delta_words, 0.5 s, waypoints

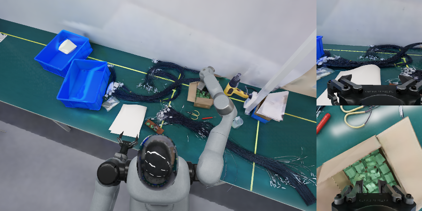R 354 1310 783, 11 99 7, -76 4 65, 31. L -209 1230 430, 20 24 95, 98 -1 -21, 102. Camera 1398, -1 89 46, 100 1 0

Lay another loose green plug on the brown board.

R right 6 down 50 away 7 tipaway 1 cw 2 tipleft 1 open 1
